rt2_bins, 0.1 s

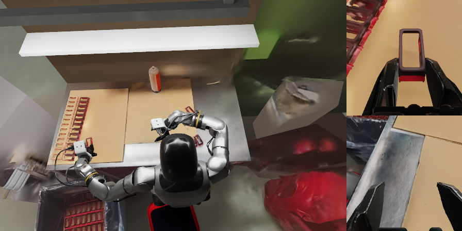R 241 108 117, -19 70 -69, 97 25 -1, 59. L 234 463 49, 81 12 -57, 17 -99 3, 27. Camera -150 31 1068, 46 -2 -89, -8 -100 -1

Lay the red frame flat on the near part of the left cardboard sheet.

0 128 128 128 128 128 128 68 128 128 126 128 128 128 255
